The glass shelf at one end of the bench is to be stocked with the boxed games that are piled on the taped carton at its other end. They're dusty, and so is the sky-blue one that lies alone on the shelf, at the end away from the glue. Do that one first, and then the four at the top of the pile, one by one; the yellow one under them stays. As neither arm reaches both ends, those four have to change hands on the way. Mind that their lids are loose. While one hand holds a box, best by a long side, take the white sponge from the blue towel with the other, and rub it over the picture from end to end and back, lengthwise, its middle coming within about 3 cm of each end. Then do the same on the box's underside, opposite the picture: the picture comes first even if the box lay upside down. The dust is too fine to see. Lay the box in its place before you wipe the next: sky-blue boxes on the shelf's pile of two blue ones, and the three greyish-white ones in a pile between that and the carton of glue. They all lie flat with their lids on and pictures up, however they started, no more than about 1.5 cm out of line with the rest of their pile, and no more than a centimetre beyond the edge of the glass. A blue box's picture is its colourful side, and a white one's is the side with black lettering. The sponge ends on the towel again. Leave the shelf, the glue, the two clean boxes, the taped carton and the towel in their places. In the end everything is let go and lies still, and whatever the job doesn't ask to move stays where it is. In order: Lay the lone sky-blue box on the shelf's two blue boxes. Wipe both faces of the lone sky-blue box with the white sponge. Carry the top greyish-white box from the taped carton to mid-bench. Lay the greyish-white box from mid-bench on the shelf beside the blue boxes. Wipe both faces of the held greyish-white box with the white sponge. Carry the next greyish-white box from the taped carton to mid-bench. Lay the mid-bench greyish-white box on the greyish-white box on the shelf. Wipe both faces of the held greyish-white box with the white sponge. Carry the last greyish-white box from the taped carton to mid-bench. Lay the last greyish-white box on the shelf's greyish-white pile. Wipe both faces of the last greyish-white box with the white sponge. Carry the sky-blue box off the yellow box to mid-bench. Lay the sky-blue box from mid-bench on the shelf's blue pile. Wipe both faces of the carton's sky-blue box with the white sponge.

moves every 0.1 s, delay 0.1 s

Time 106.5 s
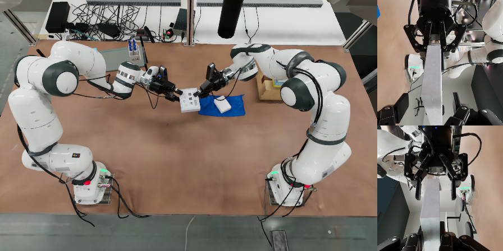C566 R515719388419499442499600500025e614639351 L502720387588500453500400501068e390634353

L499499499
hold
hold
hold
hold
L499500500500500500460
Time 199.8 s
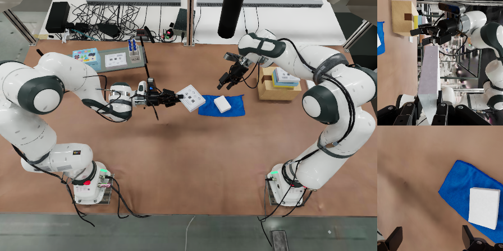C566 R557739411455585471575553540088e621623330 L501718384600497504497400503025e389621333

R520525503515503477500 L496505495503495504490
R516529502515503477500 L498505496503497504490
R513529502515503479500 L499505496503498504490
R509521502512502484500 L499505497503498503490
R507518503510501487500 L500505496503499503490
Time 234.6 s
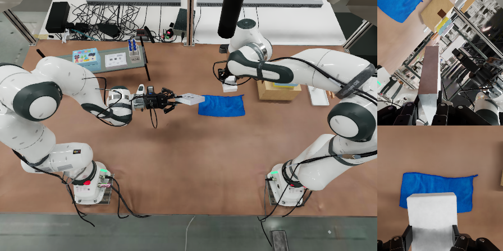C566 R563720410502600499600498509059e629616317 L501718383600499508494423564024e389619328

R506545505500487502490 L499503498551500507490
R504545504500487503490 L499503498543500506490
R503545504500488503490 L498504498535500505490
R501545503500488504490 L498504498528500504490
R501544503499488504490 L498505498519500503490
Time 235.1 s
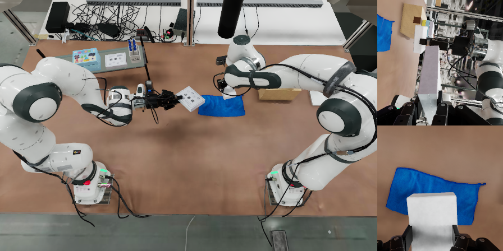C566 R564739411503600500597497524059e623619322 L501718383600499508498401513024e389619327

R500544502499488504490 L498505498511500502490
R500544503499489503490 L498504497506500502490
R500544503500490503490 L498504497503500502490
R500544503500490504490 L498504497
R500539504500492504490 L498505497
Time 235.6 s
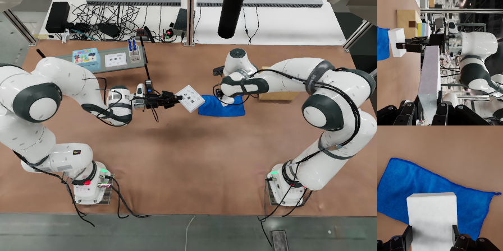C566 R564758411503600500593497537059e617623328 L501718384600499508499400502024e389619327

R500534504500494504490 L498505497
R500527505500496503490 L498505497
R500520504500497503490 L498505497
R499515504500498503490 L498505497
R499510505500499504490 L498505497
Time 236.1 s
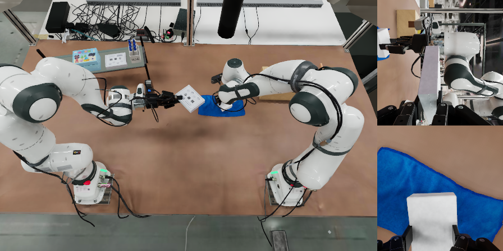C566 R565772410503600499591497542059e611628333 L501718384600499508499400502024e390619327

R499507506500499504490 L498505497
R499505506500499504490 L498505498
R499505506500499504490 L498504498
R499505506501499504490 L498503499
R499504507501499503490 L499503500
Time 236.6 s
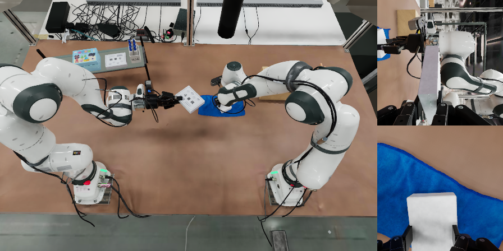C566 R565777410503600499591498542059e609630336 L500718383600500508500400501024e390619327

R499503506501499503490 L499502500
R499500506500499503490 L499503500
R499497506500499503490 L499503500
R499495507500499503490 L499503500
R499495507500499504490 L499502500
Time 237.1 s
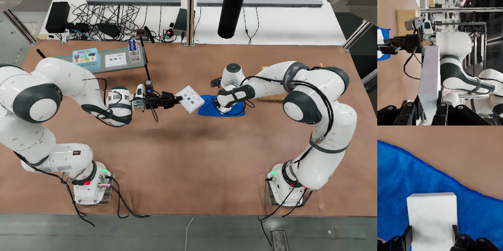C566 R565779410503600499590498543059e608631337 L500718383600500508500400501024e390619327

R499495507500499504490 L500502500
R499495507500499503490 L500502500
R499495507501500503490 L500502500
R498495507501500503490 L500502500
R498495507501500503490 L500502500
R499495507501500503490
R499495506500500503490
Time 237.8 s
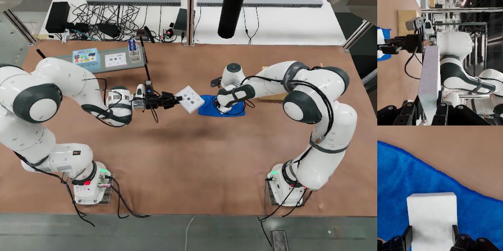C566 R565779410502600499590498543059e608631337 L500719383600500508500400501024e390619327

R499495506500500503490
R499495506500500503490
R499495506500500503490
R499495506500500503490
R499495506
R499495505
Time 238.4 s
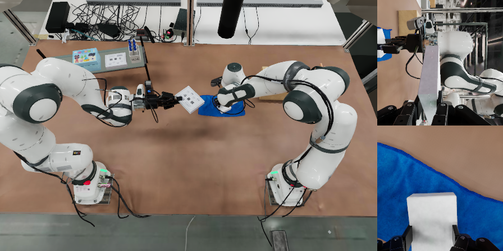C566 R564779411501600499591499542059e608631337 L500719383600501508501400501024e390619327

R499496502
R499497500
R499498498
R499498498
R500498498
R500498498
R500498498
R500498498
R500498498
R500498499
R500498499
R501498499
R501498499500500500529 L493500505500498500490
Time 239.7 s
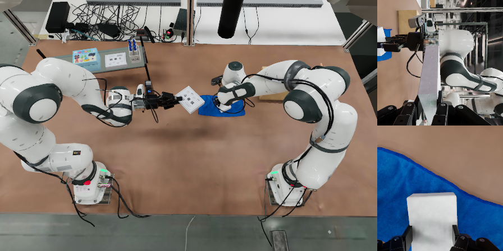C566 R564778412500600499590500543059e609631337 L500719383600501508501400501024e390619326

R501498499500500500529 L487501510500495500490
R501498499500500500529 L475501519500491500490
R501498499500500500523 L465502526501488500490
R501498499500500500510 L461501527501488499490
R501493499 L458500528501487499490
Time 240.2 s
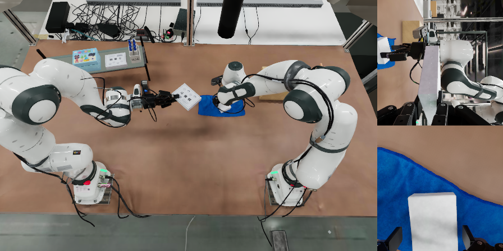C566 R564778412500600499590500543088e609631337 L495720388599502516502400501024e389618325

R501487499 L457498527501487498490
R501483498 L457497527501487498490
R504471497 L456496526501487498490
R508462496 L455496526501487497490
R511455496 L455496525501487497490
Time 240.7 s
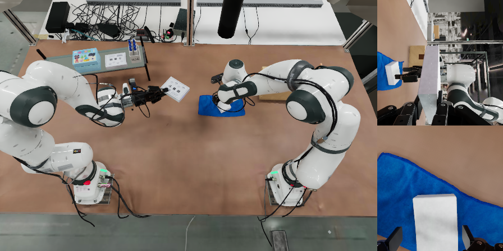C566 R563773413498600500590501543088e611629335 L480721399594503533503400501024e388617321

R519451498500502498500 L454496524501487497490
R526451498500503497500 L455497523501487498490
R532453498500504497500 L455496523501487498490
R528467496500504497500 L467496516502491498490
R530470497500505497500 L467496515502491498490
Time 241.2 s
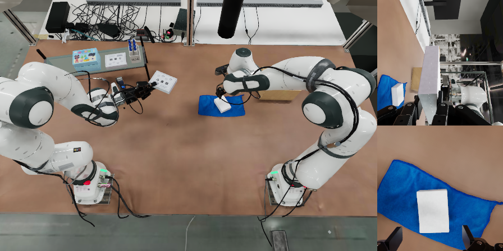C566 R566756414497600499591503541088e619623328 L464722409587503549502400502024e386616318

R534471498500506496500 L465496515502491497490
R538468499500507496500 L459497518501489497490
R533473499501507496500 L467497514501492498490
R535472499501507496500 L465497514502491498490
R537471498501507496500 L464497514502491498490
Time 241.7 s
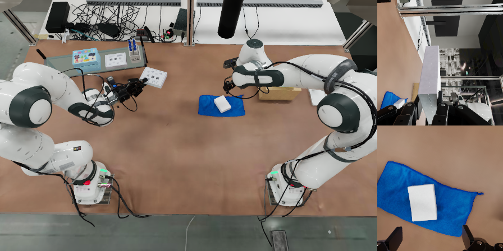C566 R575745415497600499593503537088e627618323 L452722415580503560502400502024e385616317

R541468499500508496500 L458497516502490498490
R535475499500507497500 L466497512502492498490
R538475500500507497500 L464497512502491498490
R541476500500508496500 L463497512502491498490
R545475501500508496500 L458498514501490498490
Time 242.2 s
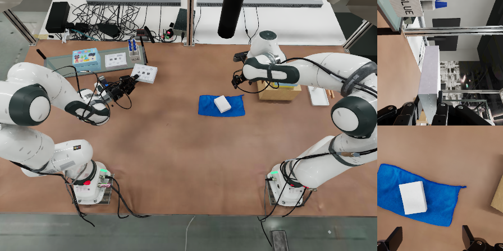C566 R586735416496600499595504530088e634616317 L439722421573502569502400502024e383616317

R538480500501507496500 L466497510501492498490
R540481500501507496500 L464497510502492498490
R543483500500508496500 L463498510502491498490
R549482501500509496500 L457498512502490499490
R541486501500508497500 L465498509502492499490
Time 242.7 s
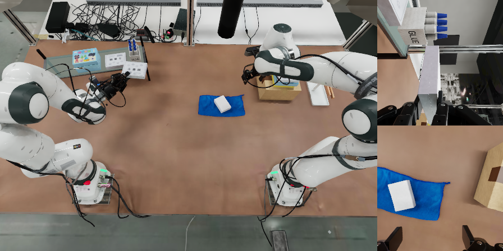C566 R598727417497600500597503524088e640614312 L426723426564502577501400502024e382615317

R543487501500508497500 L465499509502492499490
R546489500500507496500 L463499510502492499490
R551489501500507496500 L458500511501490499490
R543491500500506496500 L466500509501492499490
R544492500500506497500 L469503511501493499490
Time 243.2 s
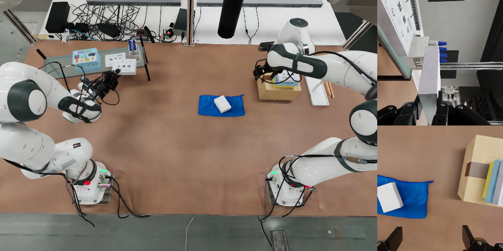C566 R612722419497600500599503515088e644614309 L413723430555502584501400501024e380615317

R546493501500505497500 L471506514501494499490
R552494502500506497500 L469509518501493499490
R544495500499504496500 L474509517501495499490
R545495500499505496500 L479514522501496499490
R546495501499505496500 L483518527501497499490
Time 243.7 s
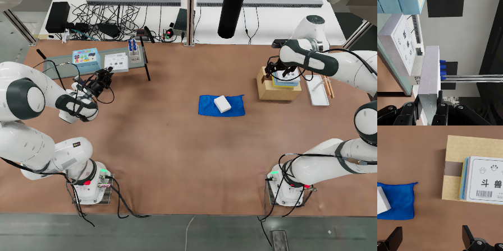C566 R627720421497600500600503508088e647614307 L403722434548501588501400501024e378616318

R552494503500506496500 L483522532500497499490
R544494502500504497500 L486522528
R543493503499504497500 L488523528
R538493503499504497500 L490523525
R536493503499504496500 L492522524500499499490
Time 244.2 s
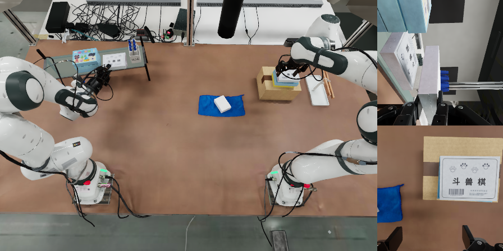C566 R641719422496600501600504502088e649614306 L399725440545501589501400500024e374618325

R533494503499504496500 L492521522
R530495502499503496500 L493520519
R526496502498502496500 L493518516
R523496502498502496500 L493517514
R521497502498502496500 L494516513
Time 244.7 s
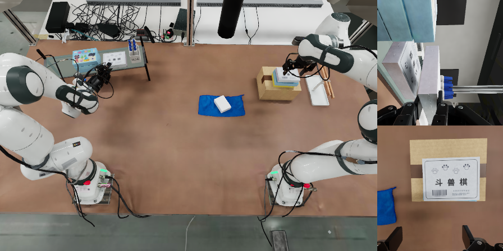C566 R649718422496600501600504498088e650614306 L398728445544500590500400500024e371620331

R520497502498502496500 L494515512500499500490
R521498502498501496500 L494516512
R521498503498501496500 L494516511
R519499503498501496500 L495516511
R516499502498501496500 L495515510
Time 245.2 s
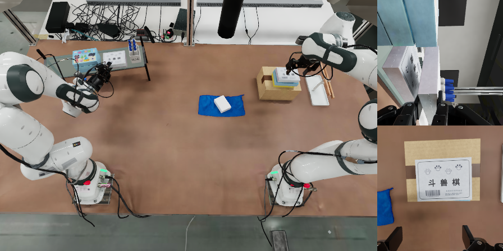C566 R652717422496600502600504497088e650614305 L397728447544500590500400500024e370621333

R513500502498501496500 L495514508
R512500502498501496500 L495514507
R511500502498501496500 L495514507
R511500502498501496500 L495514507
R511500502498501496500 L495514507
R511500502498501496500 L495514507
R511500502498501496500 L495514506
R510501502498501496500 L496513506
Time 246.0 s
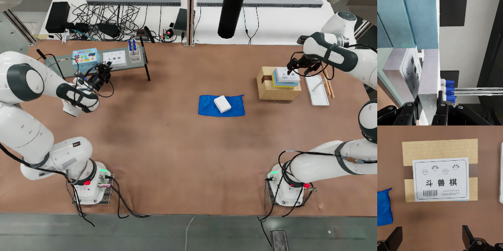C566 R654717422496600501600504497088e651614306 L397729448543500590500400500024e370621334

R507501503499501496500 L498511504
R504502503 L499507502
R502502502 L500505501
R500502501 L500504500
L500504499
